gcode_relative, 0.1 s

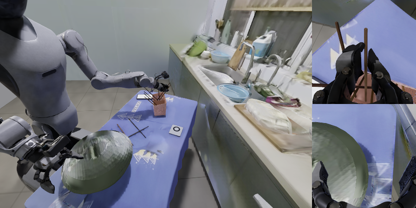R 451 -254 223, 79 9 -61, 13 -99 3, 121. L 531 569 168, 55 64 -54, 71 -69 -10, 5. Camera 829 -367 706, -32 76 -57, 92 39 0

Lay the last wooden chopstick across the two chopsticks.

T2 G91 G1 X0.6 Y0.5 Z1.9 A0.1 B-0.1 C0.0 S0.0
